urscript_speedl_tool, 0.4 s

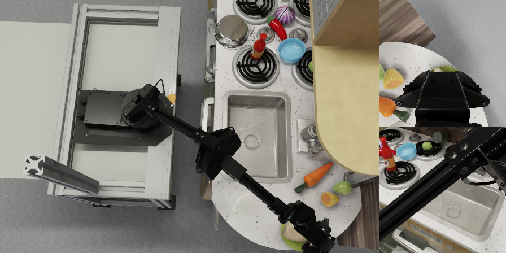R 305 911 -26, 29 96 -4, -56 14 -81, 44. Camera 1019, 0 96 27, 100 0 0

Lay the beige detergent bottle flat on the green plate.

speedl(in_tool([-0.003, 0.000, 0.007, 0.00, 0.01, 0.00]), a=5)
rq_move(61)
